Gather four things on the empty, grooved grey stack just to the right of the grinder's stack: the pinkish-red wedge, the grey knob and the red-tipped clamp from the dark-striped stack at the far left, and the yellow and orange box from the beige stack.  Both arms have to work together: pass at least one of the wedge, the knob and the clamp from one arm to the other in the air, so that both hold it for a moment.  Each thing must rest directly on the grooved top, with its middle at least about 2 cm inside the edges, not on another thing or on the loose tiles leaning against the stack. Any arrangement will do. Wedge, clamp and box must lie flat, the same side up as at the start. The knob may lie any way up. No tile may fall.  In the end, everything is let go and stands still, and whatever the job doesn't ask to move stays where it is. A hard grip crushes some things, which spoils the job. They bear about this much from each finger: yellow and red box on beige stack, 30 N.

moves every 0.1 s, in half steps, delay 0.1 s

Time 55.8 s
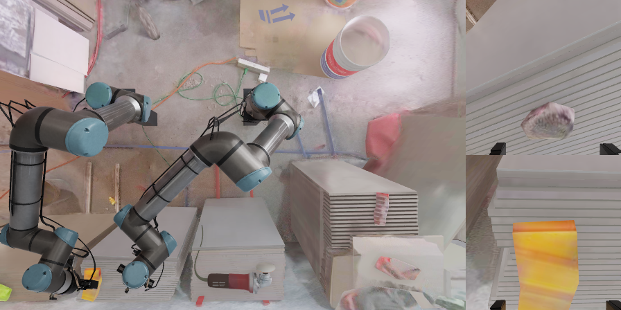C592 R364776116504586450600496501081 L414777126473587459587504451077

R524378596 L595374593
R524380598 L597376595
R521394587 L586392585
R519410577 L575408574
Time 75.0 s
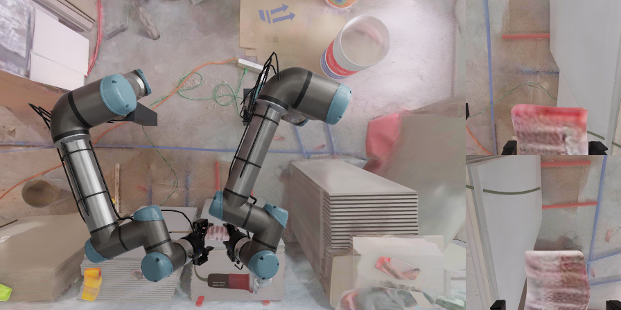C592 R489755174542591500499500600081 L500760174466594500501501400061

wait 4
R500506498
R502510498
R502514498
R502516500
R502516500
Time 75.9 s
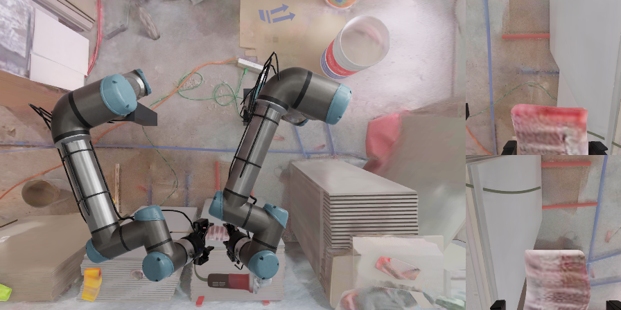C592 R490756173542591500499500600081 L500760174466594500501501400061

R502516502
R502514502
R502514502
R502512500
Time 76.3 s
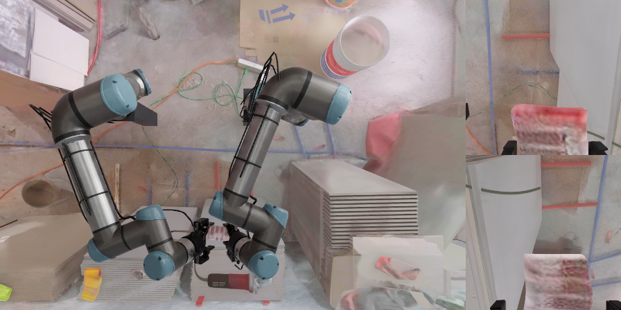C592 R490758173542591501499500600081 L500760174466594500501501400061

R502510500
R502508500
R502508500
R502510502
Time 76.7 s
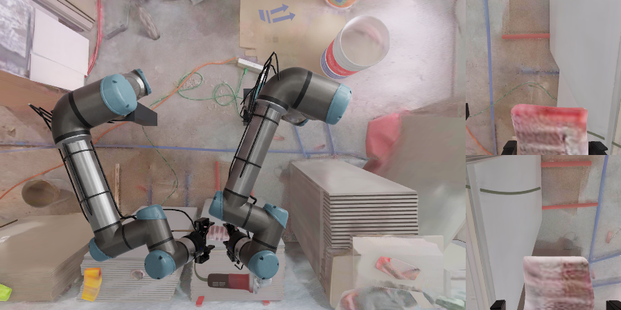C592 R490759173542591500499500600081 L500760174466594500501501400061

R500510502
R500510502
R500510500
R500506500
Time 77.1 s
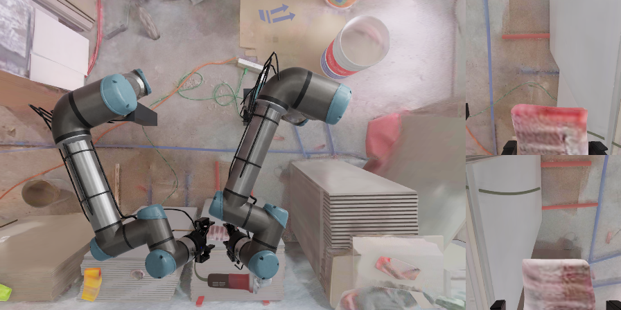C592 R490760173542591501499500600081 L500760174466594500501501400061

R502506500
R502506500
R502506502500502498460
R500504502500502498460
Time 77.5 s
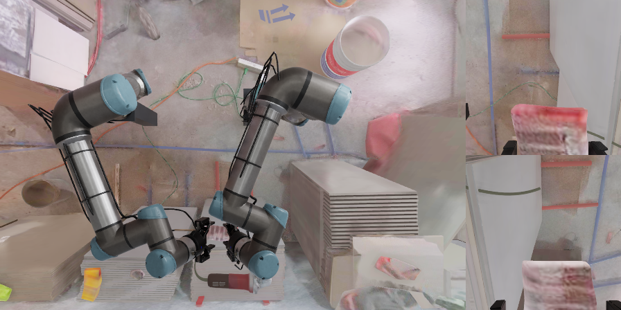C592 R490760173542591500499500600081 L500760174466594500501501400061

R500504502500502498460
R500500502
R500496500500500498460
R500496500500500500460
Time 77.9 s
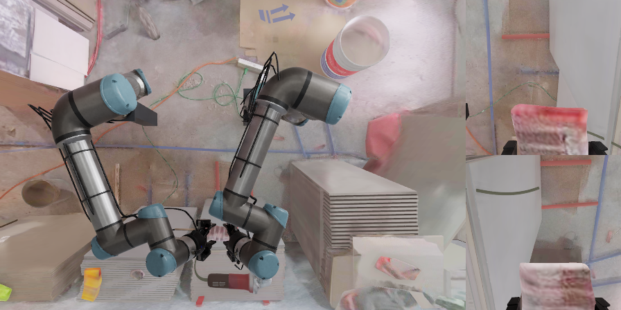C592 R490761174543590500499500600059 L500760174466594500501500400061

R500496500500500500460
R500496500500500500460
hold
hold
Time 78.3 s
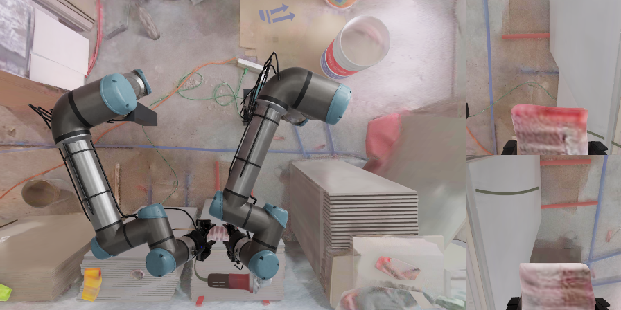C592 R490761174543590501499500600059 L500759174466594500501500400061

hold
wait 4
L502502500500500500528
L502502500500500500528
L502500500500500500528
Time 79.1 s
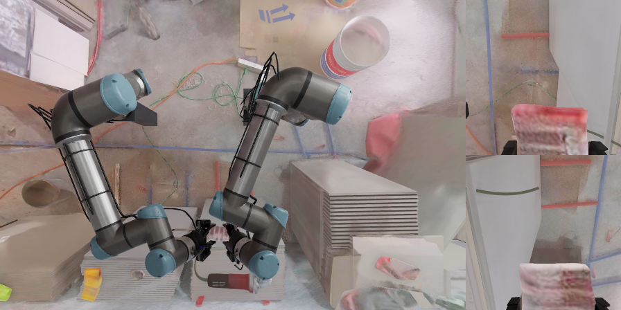C592 R490761174543590500499500600059 L500759174466594500501500400061

L502500500500500500528
L514488502500500500527
R498504502 L526476501500500500512
R498504502 L550450500
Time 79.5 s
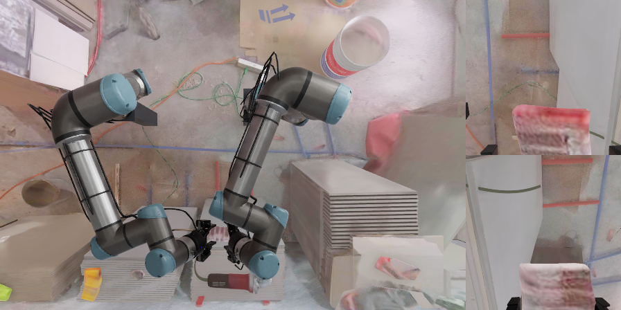C592 R491760173543590500499500600059 L501759174466594500501501400088

R498504502 L570428501
R498504502 L572424501
R498504502 L570428501
L550446500
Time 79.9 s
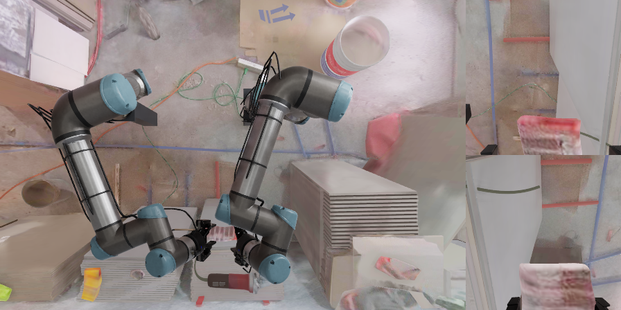C592 R490761174543590501499500600059 L510750174466594500501501400088

L534464500
L518480500
L510490499
L504496499
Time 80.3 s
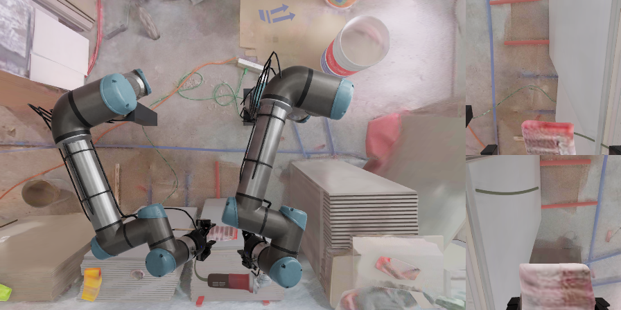C592 R490761174543590501499500600059 L512747174466594500501500400088

hold
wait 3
R493502491500504500490
R474510468500514502490
R442522434501532504490
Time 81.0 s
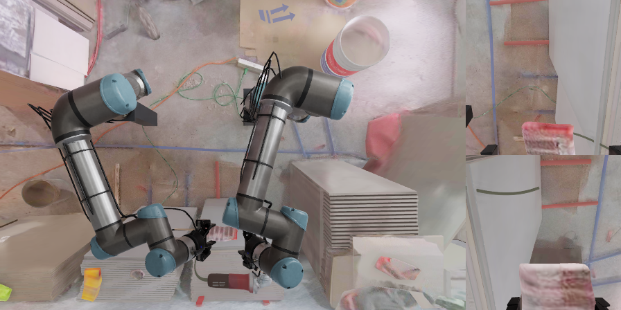C592 R490761173543590500500500600059 L513747174466594500501500400088

R400538397503552506490
R356554359503574508490
R312568329505592509490
R342558361503576508490
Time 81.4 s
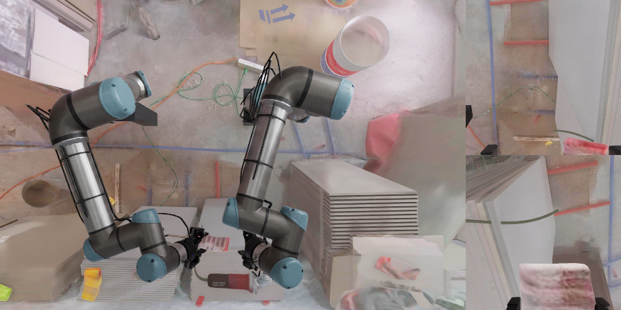C592 R477765160539592491523500597059 L513747174466594500501500400088

R311562351503588506490
R281568348501598506490
R320554379501580504490
R286560372500594502490
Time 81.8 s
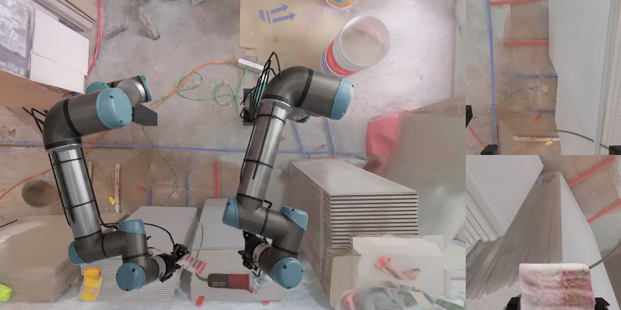C592 R454772142531593478557500582059 L513747174466594500501500400088

R260562375498602502490
R303552403498582500490
R278554404498592500490
R267554412496594498490
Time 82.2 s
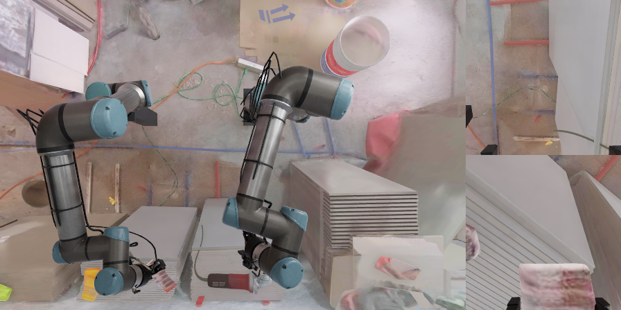C592 R429778128520593468583501555059 L513747174466594500501500400088

R313542434496574498490
R304542439494576497490
R313538450494572497490
R326536460494568497490
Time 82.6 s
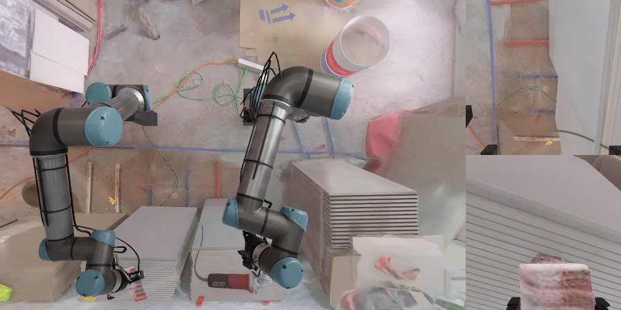C592 R404783119509592461597501525059 L513747174466594500501500400088

R359530470494554497490
R404522482496538498490
R443516491498522498490
R470512496500512500490
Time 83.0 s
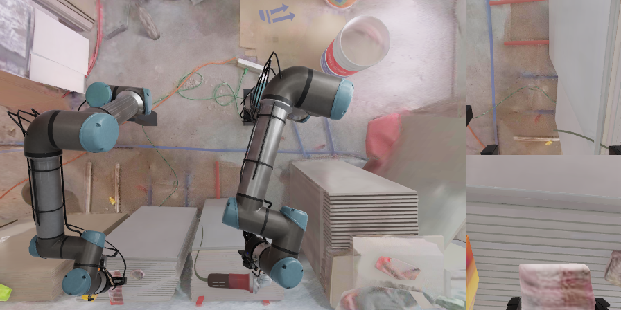C592 R388785116501591458600500503059 L513747174466594500501500400088

R486508498
R494508499
R498506500
R500506500
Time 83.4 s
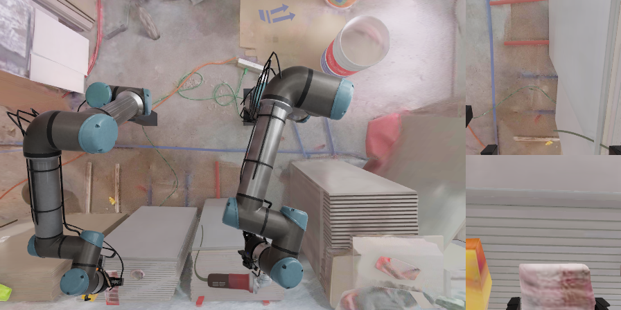C592 R387786116500591458600501501059 L513747174466594500501500400088

hold
hold
hold
hold
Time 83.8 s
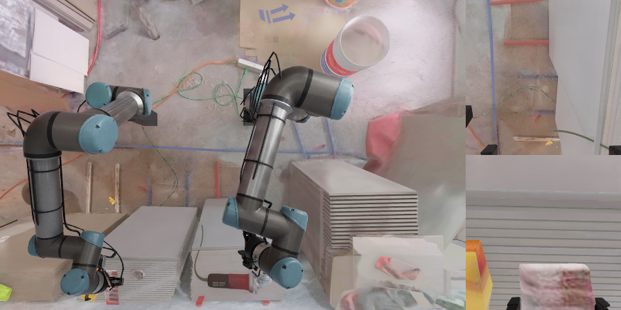C592 R387787116500591458600501501059 L513747174466594500501500400088

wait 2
R500516500
R500548500
R500564500
R500558500
R500542500
R500524500
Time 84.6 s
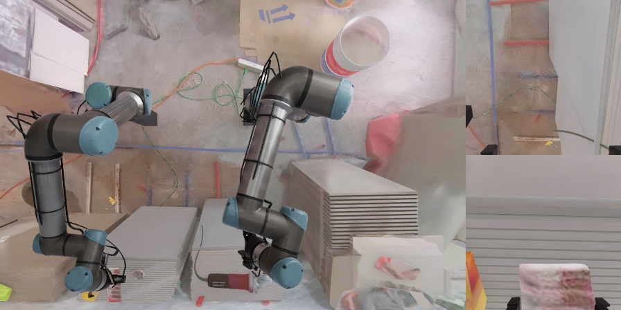C592 R387793116500591458600501501059 L513747174466594500501500400088

R500512500
R500504500
hold
hold
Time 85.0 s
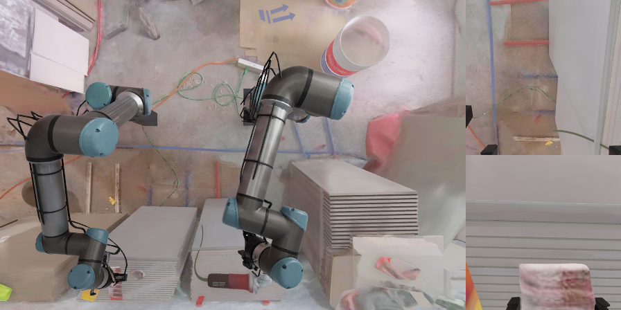C592 R387795116500591458600501501059 L513747174466594500501500400088

R500496500
R500496500
R500496500
R498496500
R498496498
R498496498
hold
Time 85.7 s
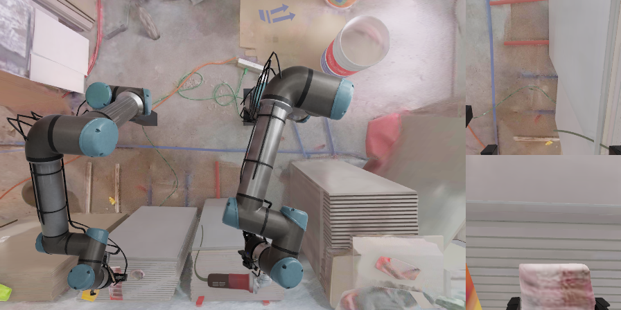C592 R387795116500591458600501501059 L513747174466594500501500400088

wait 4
R500502500
R502504502
R502506502
R502508502
R502510502
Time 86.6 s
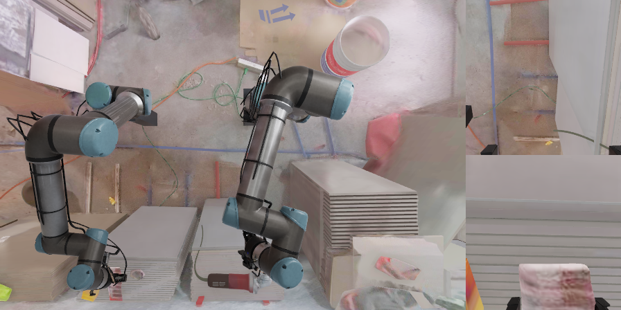C592 R387795116500591458600501501059 L513747174466594500501500400088

R502510500
R500512500
R500512500
R502514500
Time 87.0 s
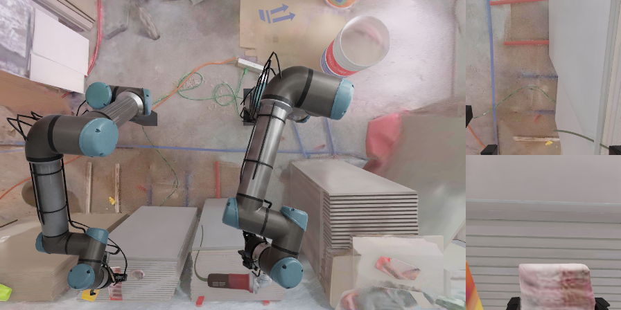C592 R387795116500591458600501501059 L513747174466594500501500400088

R502514502
R502514502
R502514502
R502514502
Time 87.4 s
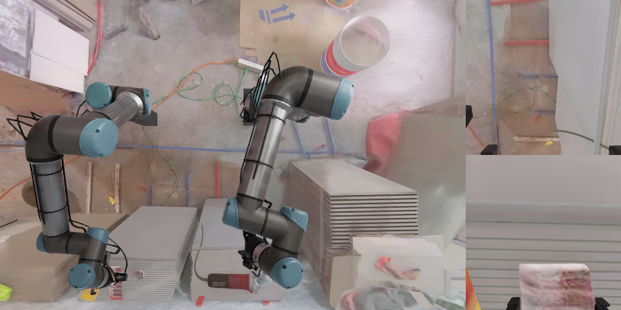C592 R387796116500591458600501501059 L513747174466594500501500400088

R500514500
R500514500
R500516500
R502516502
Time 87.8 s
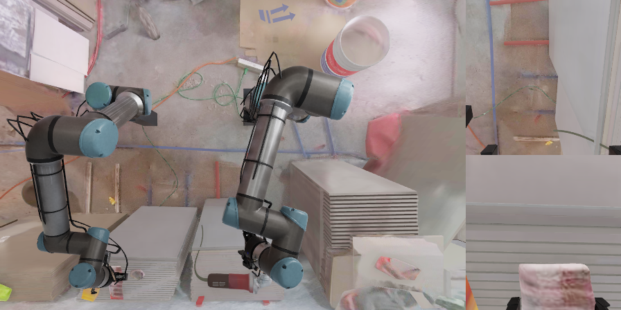C592 R387797116500591458600501501059 L513747174466594500501500400088

R502514502
R502512502
R502514502
R500500500
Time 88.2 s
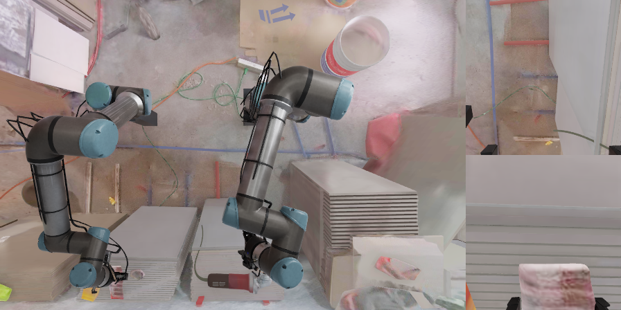C592 R387798116500590457600501501059 L513747174466594500501500400088

hold
R500498500
R500496500
hold
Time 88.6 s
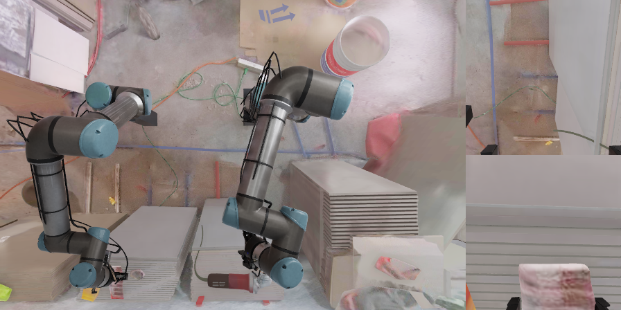C592 R387798116500591458600501501059 L513747174466594500501500400088

R500496498498500500517
R500498498498500500517
R500498498498500500517
R500498500498500500517
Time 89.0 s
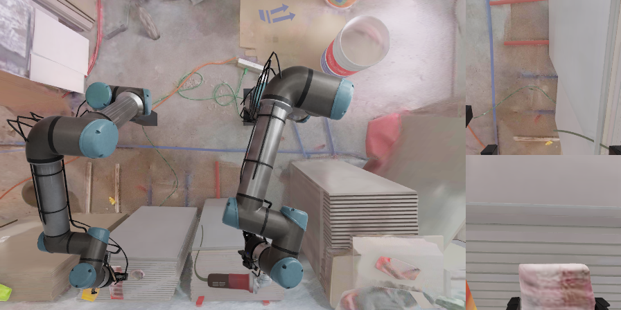C592 R387797115500591458600501501060 L513747174466594500501500400088

R500476500500500500515
R500456502
R486418512
R475386525
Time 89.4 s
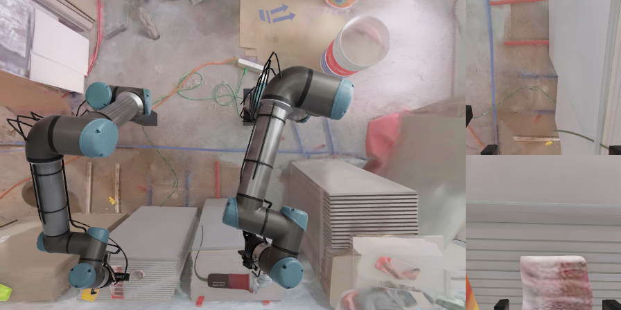C592 R386793116500591457600500501075 L513747174466594500501500400088

R452374546
R433370564
R420374579
R412378588
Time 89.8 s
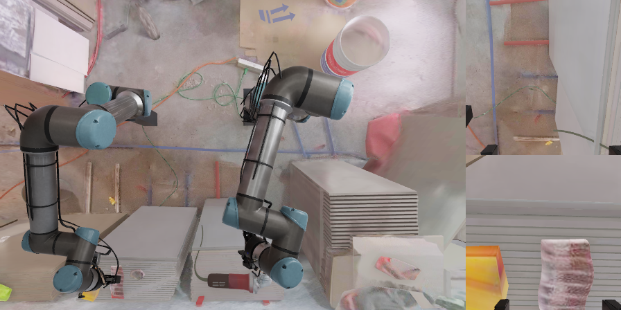C592 R379778122500590457600500501075 L513747174466594500501500400088

R419396583
R428412574
R451438552
R469462534
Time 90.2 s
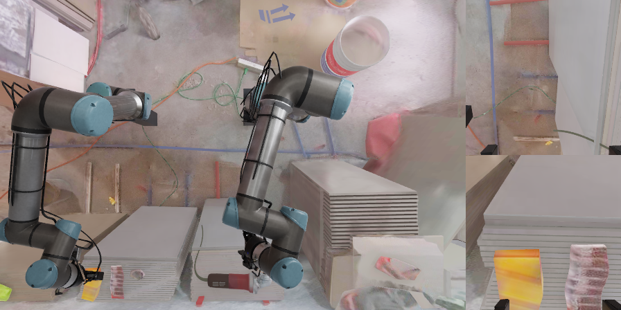C592 R371767130500590457600501501075 L513747174466594500501500400088

R484480518
R493490509
R495496505
hold
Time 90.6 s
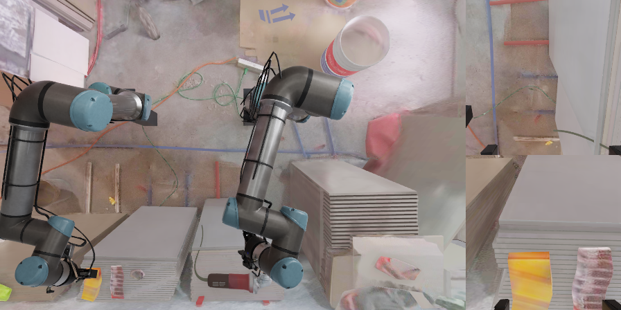C592 R369765133500590457600500501075 L513747174466594500501500400088

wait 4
L504500497500498500500
L514500488500492498500
L530500471500480496500
L550498452501468494500
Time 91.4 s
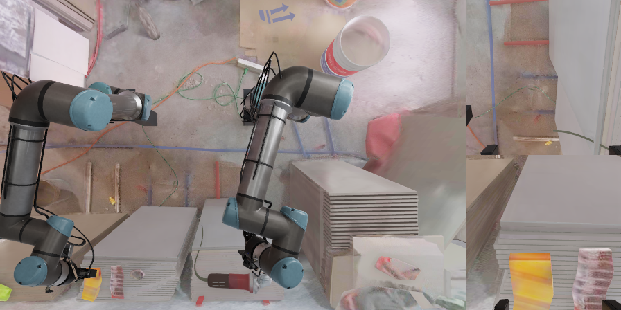C592 R369765133500591458600500501075 L514747173466594499503500400088

L573498431501454492500
L598498411503440490500
L624498395503426488500
L650498384503414488500
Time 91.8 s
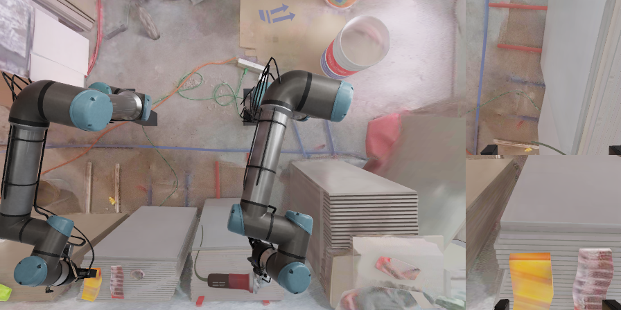C592 R369765133500590457600501501075 L523747164470595494523501403088

L675498375501404488500
L698498370500394488500
L722500371500386488500
L742500373497380490500
